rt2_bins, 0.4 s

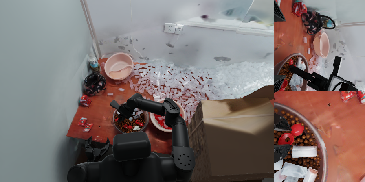R 438 94 114, 15 25 -96, 77 -64 -5, 31. L 271 225 227, 96 -14 -24, -14 -99 -1, 108. Camera -93 -39 1322, 55 0 -84, -4 -100 -3

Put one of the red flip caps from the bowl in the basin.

0 126 124 138 124 126 136 255 128 128 128 128 128 128 0
